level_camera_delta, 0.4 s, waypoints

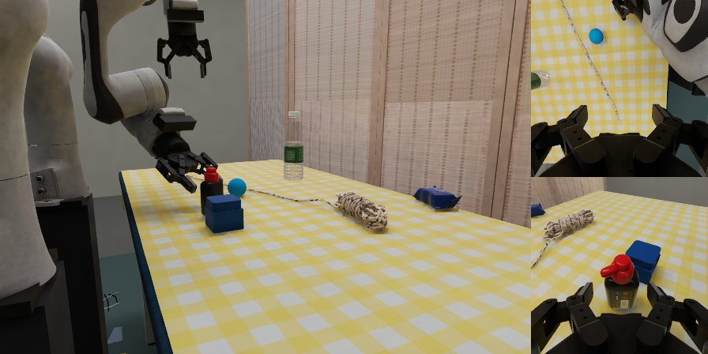R -134 159 765, 68 53 -50, -60 0 -80, 71. L -221 -96 1026, 4 100 3, -93 5 -37, 85. Camera 227, 0 19 98, 100 1 0

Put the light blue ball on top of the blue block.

R477451533514500520513
